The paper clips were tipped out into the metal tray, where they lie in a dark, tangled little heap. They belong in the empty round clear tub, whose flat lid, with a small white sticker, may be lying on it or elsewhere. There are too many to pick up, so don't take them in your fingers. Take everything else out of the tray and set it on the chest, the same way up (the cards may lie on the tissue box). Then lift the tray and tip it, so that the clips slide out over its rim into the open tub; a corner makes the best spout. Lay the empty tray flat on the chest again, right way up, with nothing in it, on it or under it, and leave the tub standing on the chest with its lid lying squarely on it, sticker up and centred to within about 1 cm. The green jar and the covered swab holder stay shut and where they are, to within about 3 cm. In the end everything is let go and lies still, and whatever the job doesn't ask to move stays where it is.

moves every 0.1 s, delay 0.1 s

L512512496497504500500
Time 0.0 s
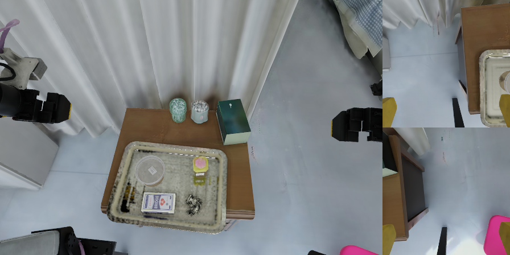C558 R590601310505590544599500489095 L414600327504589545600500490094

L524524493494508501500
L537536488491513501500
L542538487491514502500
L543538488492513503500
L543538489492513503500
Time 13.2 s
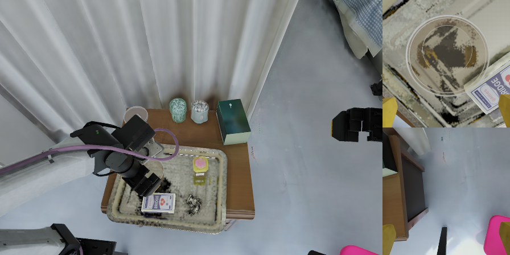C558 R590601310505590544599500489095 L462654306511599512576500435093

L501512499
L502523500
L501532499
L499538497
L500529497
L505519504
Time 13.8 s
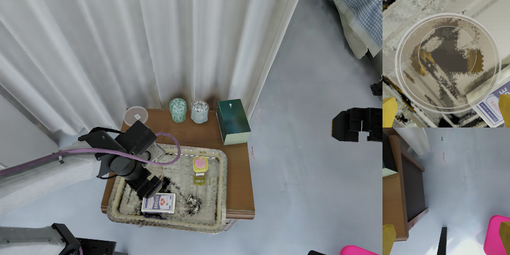C558 R590601310505590544599500489095 L462661307511599512576500435093

L508512508
L508511508
L509507509
L509504509
L508503508
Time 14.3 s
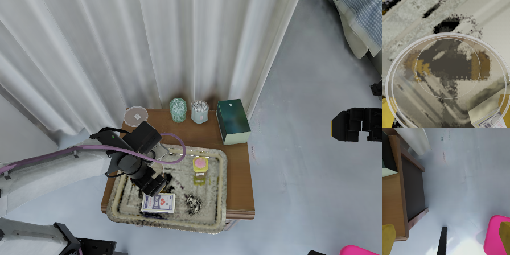C558 R590601310505590544599500489095 L465664310511599513576500435093

L507504506
L506504505
L505505504
L504505502
L502505500
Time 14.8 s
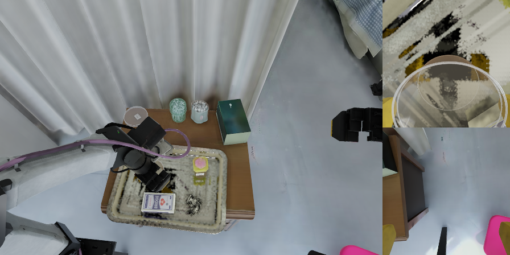C558 R590601310505590544599500489095 L467664313512598513576500435093

L501504499
L501504498
L501504498499501501495
L500505498499501501495
L500504498499501501494
L500503499500500500494
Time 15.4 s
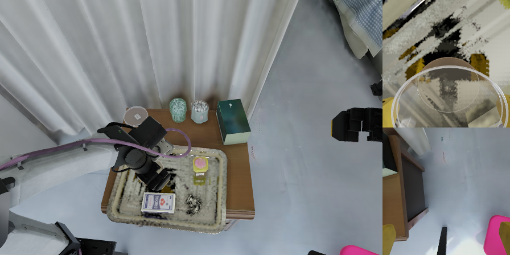C558 R590601310505590544599500489095 L467664313511599513576500435088

L500502499500500500494
L500502499500500500494
L499502498500500500494
L498502498499500501494
L498502498499500501494
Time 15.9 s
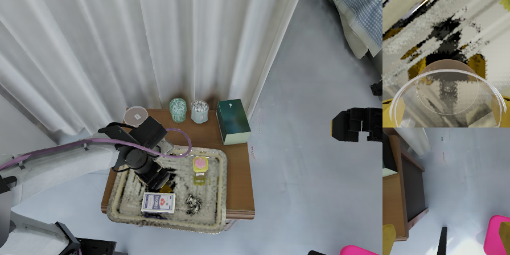C558 R590601310505590544599500489095 L468664313512598513576500435078

L498502498499500501494
L498502498499500501495
L498502498499500501507
L498502498
L498502498
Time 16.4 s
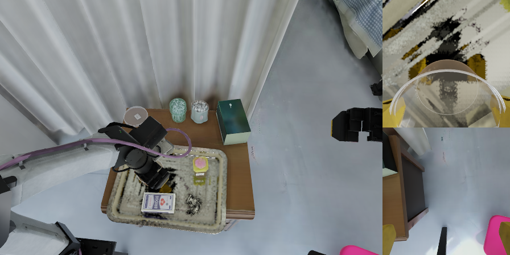C558 R590601310505590544599500489095 L468664313512598513576500435078

L498502498
L498502498
L498502498
L498502498
L499502498
L499502498
L498501498
L498501498
L498501498
L499501498
L499501498
L499501499
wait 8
L499484500
L499466500
L499457517500497500500
L504449539503495497500
L507459554506493496500
L504474555505493497500
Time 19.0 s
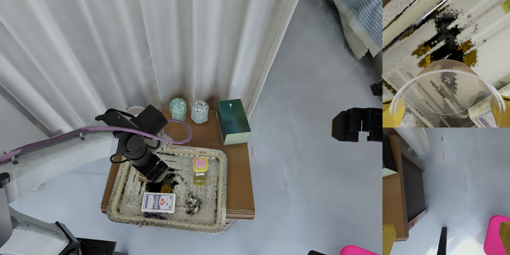C558 R590601310505590544599500489095 L467654320508599511579500439078

L503485548503494498500
L505486550504495497500
L506483554506494496500
L507482555507494495500
L507482555507494496500
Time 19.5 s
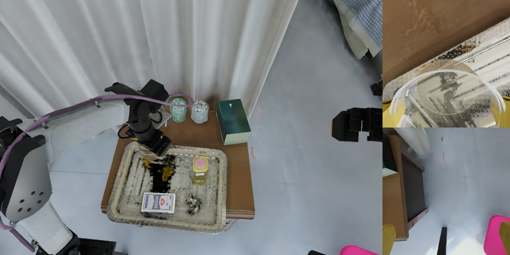C558 R590601310505590544599500489095 L467655336505599509585500447078

L506482555507494496500
L505483554507494496500
L504493546507495496500
L503501536506495497500
L504505529506496497500
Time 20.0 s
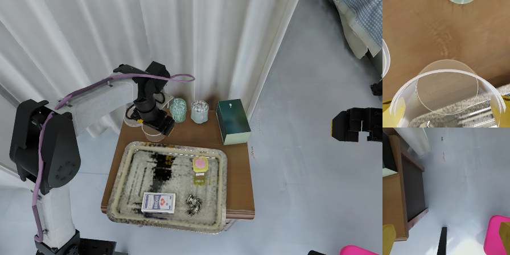C558 R590601310505590544599500489095 L468658351505600509588500453078

L506498526507497496500
L506497524509498496500
L506498521508498496500
L506497521509498495500
L505499518508498496500
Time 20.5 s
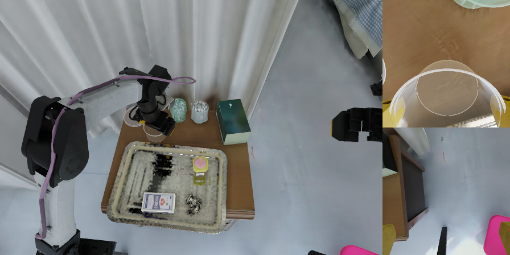C558 R590601310505590544599500489095 L469663353504600509589500454078

L504499516507498496500
L504498517507498496500
L504498517507498496500
L504501517507498496500
L504502517507498496500
L504502517507498496500
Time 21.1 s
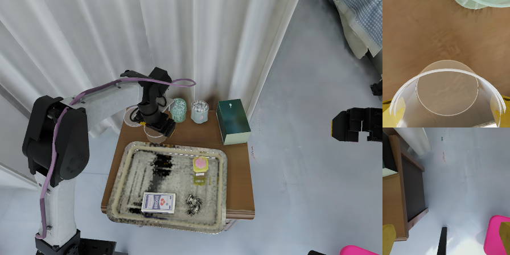C558 R590601310505590544599500489095 L469664353504600509589500454078

L504502517507498496500
L504502517507498496500
L504502517507498496500
L504501518507498496500
L504501518507498496500
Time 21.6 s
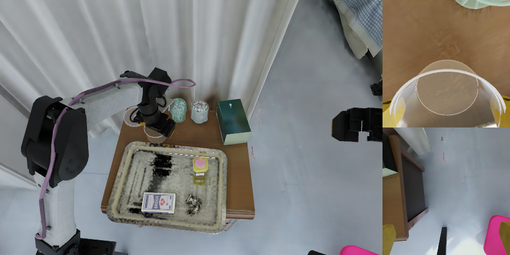C558 R590601310505590544599500489095 L469664353505599509589500454078

L504501518507498496500
L504501518507499496500
L504501518507498496500
L504501518507498496500
L504501518507499497500
L504501518507499496500
L504501518507498496500
L504497518507498496500
L504493518507498496500
L504493518507498496500
L504493518507498496500
L504493518507498496500
L504493518507499497500
L504493518507499497500
L504494518507498496500
L504494518507498496500
L504493518507499496500
L504494518507498497500
L504494518507498497500
L504494518507498496500
L504493518507499496500
L504493518507499496500
L504485518507498496500
L504478517507498497500
L504478517507499497500
L504479518507498496500
L504481517507499496500
L504482517507499496500
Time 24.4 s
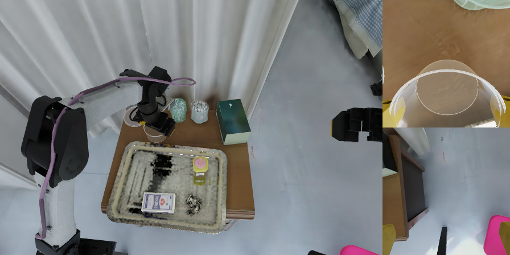C558 R590601310505590544599500489095 L469663353504600509589500454078

L505482517507499496500
L505482518507499496500
L505485515507499496500
L503490510505499497500
L503495505503500498500
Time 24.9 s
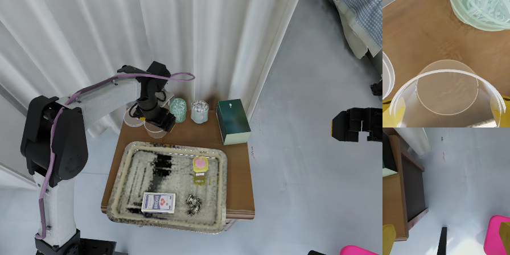C558 R590601310505590544599500489095 L469660357506599513589500455078

L502495503
L502495502
L501495501
L501496501
L500496500
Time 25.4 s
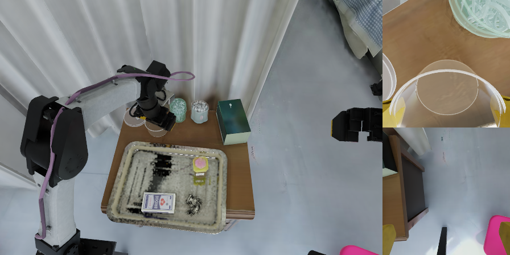C558 R590601310505590544599500489095 L470660357507599514589500455078

L500496500
L500496499
L500497499
L500498499
hold
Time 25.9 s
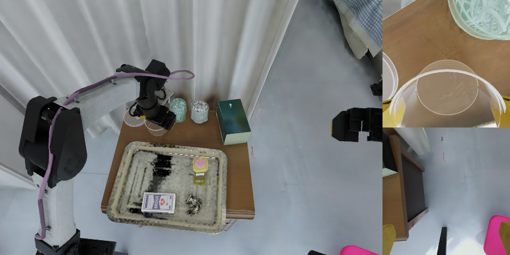C558 R590601310505590544599500489095 L470659358508598516589500455078

L500502499
L500502499
L500502499
L500502499
L500502499
L500502499
L500502499
L500502499
L500507499
L500511499
L500513499
L500513500
L501511501
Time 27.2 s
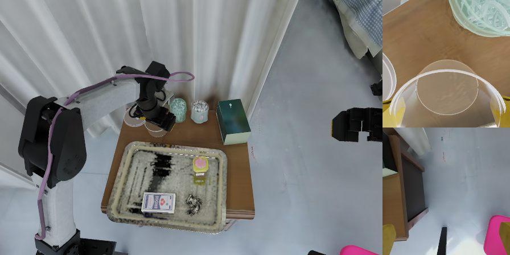C558 R590601310505590544599500489095 L470661357508599515589500455078

L501512501
L501513501
L500515500
L500513500
L500511500
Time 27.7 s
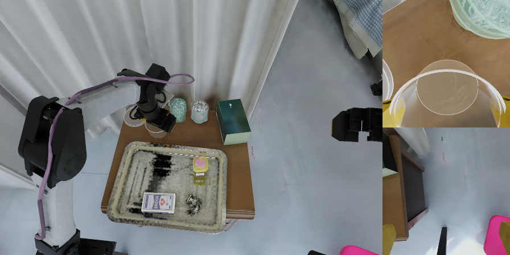C558 R590601310505590544599500489095 L470663357508598516589500455078

L501509501
L501509500
L500509500
L500509499
L500509499
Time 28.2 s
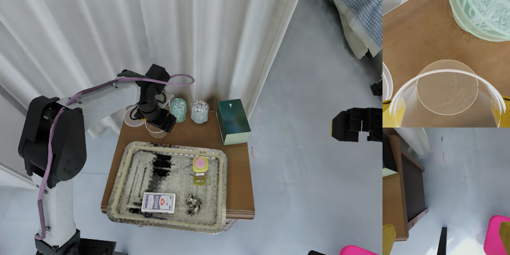C558 R590601310505590544599500489095 L470663358508598517589500455078

L499508498
L500504498
L500501499
hold
hold
R484509500497499501500 L500502499499500500516
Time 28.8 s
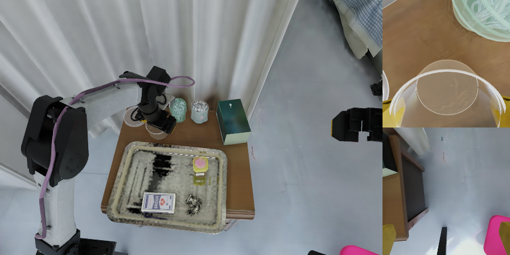C558 R590601310505590544599500489095 L470665357508598516589500455078

R467517501494498502500 L500503499499499500516
R451526500491497504495 L500503499499500500511
R446529500491498504495
R447530500491501503494 L500482500
R447531501491502503500 L500462500
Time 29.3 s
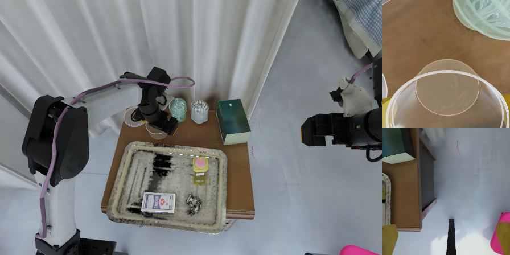C558 R570610311496594534600504499089 L469666357507599515589500455093

R447532503490503502500 L487448493502496499500
R447533505490503501500 L474440487505492498500
R447534505490503500500 L455445475506486498500
R446533504491503499500 L442450470507483498500
R446533503491503498494 L438458469509481498500
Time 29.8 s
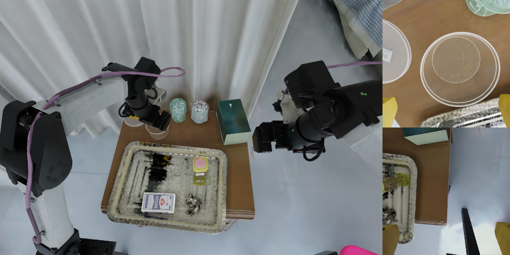C558 R546623312492598520600507504087 L459650351507598518593499464093

R446533503491503498494 L439463471510481498500
R446532504492502497500 L441465474511481499500
R444528506493502497500 L442464477512481499500
R442526507494501496500 L441464476512481500500
R442526506494501496500 L440465474512481500500
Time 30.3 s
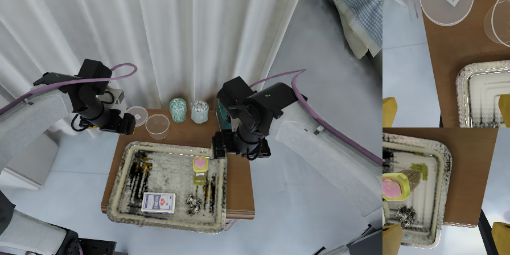C558 R522637313495600507600505507082 L434640340504596527599499489093

R447526504494501495500 L439467472511481501500
R452525501493501495500 L439468469510482502500
R472515499495502496500 L444471469508484502500
R489507497496502496500 L449474470507487502500
R503500495497502497500 L469482479505493502500
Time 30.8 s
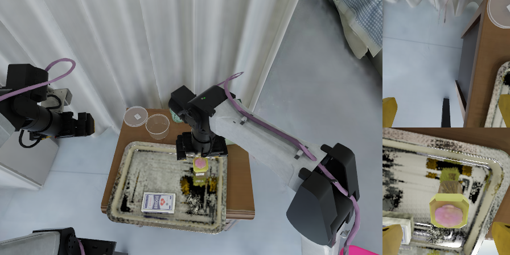C558 R503647316498600501600502510082 L409629330494592539598499517093

R505498496497502497500 L487489488503499501500
R504499497498502497500 L500494495501503501500
R504499497498502498500 L503495497501503501500
R503501498 L502495498502503501500
R503502498 L502494498
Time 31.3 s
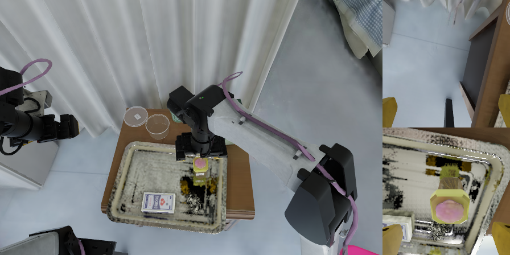C558 R504645315499600500600501508082 L404628328492592539598500520093

R502502499 L502494498
L501494499
L501497499
hold
hold
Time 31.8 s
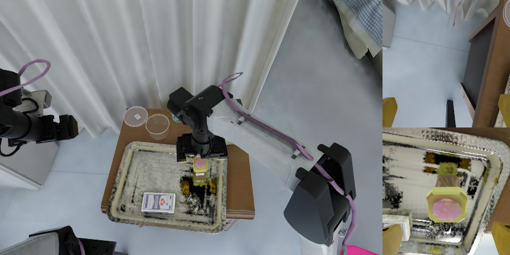C558 R504646314500600499600500507082 L405626327492591541598500519093

hold
R500510500
R500520499
R501521498
R501522499
R498518501
R498518502
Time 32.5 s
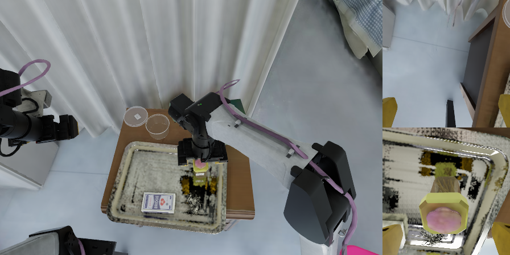C558 R505652314501600498600499507082 L405626327492591541598500518093

R498517501
R499514501
R499513500
R500514499
R500515499
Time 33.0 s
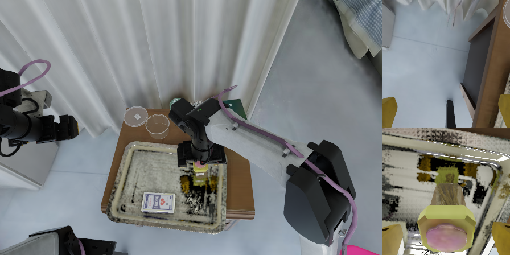C558 R504656314500600499600500507082 L405626327492591541598500518093

R501515499
R500513499
R501511498
R501508498
R501507498
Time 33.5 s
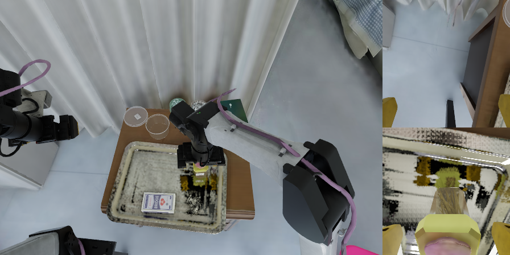C558 R504659315499600500600501507082 L405626327492591541598500518093

R501507498
R502507498499499499495
R502506497499499499495
R501504498499499499492
R500501499500499499492
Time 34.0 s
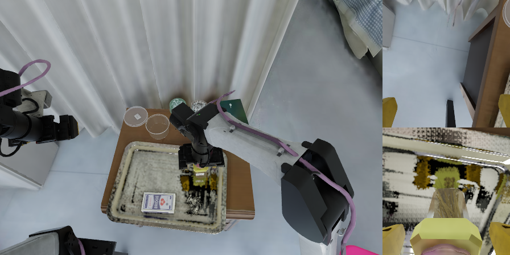C558 R505660314500600499600500507075 L405626327492591541598500518093

R500500500500499500492
R500499500500499500492
R500499500500500500492
R499499500500500500492
R500499500500500500492
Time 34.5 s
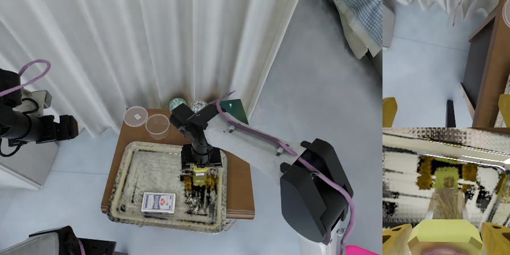C558 R505660314500600499600500507059 L405626327492591541598500518093

R500499500500500500492
R500499500500500500492
R500499500500500500492
R500499500500500500495
R500499500500500500495
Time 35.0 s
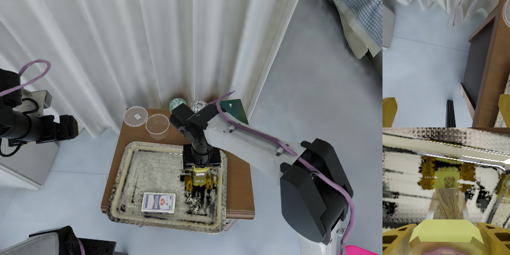C558 R505660314500600499600500507053 L405626327492591541598500518093

R500499500500500500506
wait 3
R501482500
R501465499
R517456496500501500500
R534456491501503500500
